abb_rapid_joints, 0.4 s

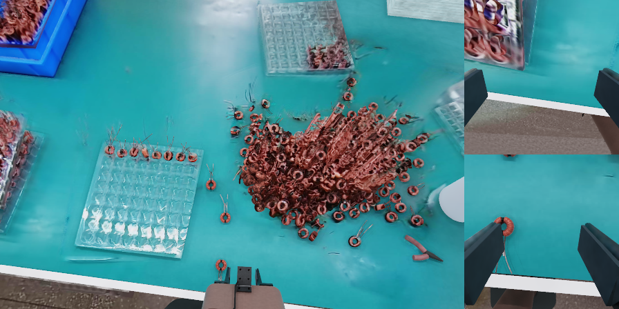R joints 93 -107 -111 -117 -25 97 12, 335 -149 87, 47 -2 -88, -4 -100 0, 55. L joints -115 -84 102 -110 -12 132 -20, 454 430 136, 1 2 -100, 5 -100 -2, 78. Camera 337 -126 786, 37 0 -93, 1 -100 0
T_ROB_R: MoveAbsJ [92.9,-107.2,-111.2,-116.9,-25.1,97.5,12.2], vmax, fine, tool0;
T_ROB_R: g_MoveTo 54.9;
T_ROB_L: MoveAbsJ [-114.9,-83.9,102.1,-110.1,-12.4,132.3,-19.6], vmax, fine, tool0;
T_ROB_L: g_MoveTo 78.0;

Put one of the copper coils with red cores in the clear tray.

T_ROB_R: MoveAbsJ [99.8,-107.2,-115.3,-110.8,-23.1,104.1,18.4], vmax, fine, tool0;
T_ROB_R: g_MoveTo 54.6;
T_ROB_L: g_MoveTo 77.2;
